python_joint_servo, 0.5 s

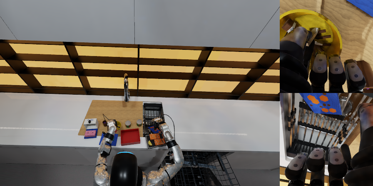R joints -60 -63 41 13 -14 3 46, 391 -183 117, -4 17 -99, -98 -17 1, 53, tips -10 -63 143, -9 -130 145, 3 -82 91, 19 -84 92, 32 -91 84. L joints -67 24 -30 46 48 41 -63, 417 150 32, -15 -43 -89, 78 49 -37, 4, tips 1 93 133, 0 112 135, 6 89 85, 19 95 84, 32 100 78. Camera -66 -42 963, 71 -1 -71, 1 -100 3
right.servo_j([-1.040, -1.101, 0.718, 0.221, -0.250, 0.059, 0.804])
right.gripper.move(0.053)
right.move_thumb(-0.010, -0.063, 0.143)
right.move_index(-0.009, -0.130, 0.145)
right.move_middle(0.003, -0.082, 0.091)
right.move_ring(0.019, -0.084, 0.092)
right.move_little(0.032, -0.091, 0.084)
left.servo_j([-1.168, 0.421, -0.527, 0.795, 0.845, 0.717, -1.097])
left.gripper.move(0.004)
left.move_thumb(0.001, 0.093, 0.133)
left.move_index(0.000, 0.112, 0.135)
left.move_middle(0.006, 0.089, 0.085)
left.move_ring(0.019, 0.095, 0.084)
left.move_little(0.032, 0.100, 0.078)

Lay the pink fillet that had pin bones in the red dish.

right.gripper.move(0.054)
right.move_index(-0.009, -0.129, 0.145)
right.move_little(0.032, -0.091, 0.085)
left.servo_j([-1.172, 0.425, -0.534, 0.793, 0.850, 0.718, -1.104])
left.gripper.move(0.020)
left.move_thumb(-0.001, 0.088, 0.136)
left.move_index(-0.001, 0.118, 0.138)
